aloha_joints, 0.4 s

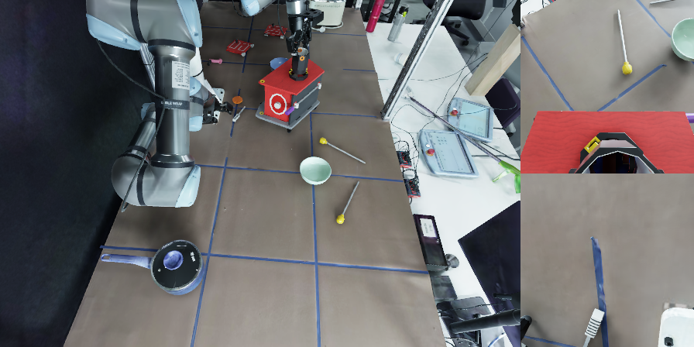R joints -5 -90 120 -48 70 178, 158 -140 86, 25 46 -85, -97 7 -24, 87. L joints -39 -153 -98 -74 -109 -31, 505 -35 342, 21 -16 -97, -60 -80 0, 66. Camera 404 -1125 1024, -3 57 -82, 100 7 1
[-0.677, -2.662, -1.716, -1.283, -1.898, -0.535, 0.75, -0.096, -1.569, 2.092, -0.843, 1.217, 3.114, 1.00]

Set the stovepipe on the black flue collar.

[-0.678, -2.666, -1.707, -1.277, -1.904, -0.523, 0.29, -0.096, -1.569, 2.092, -0.843, 1.217, 3.114, 1.00]
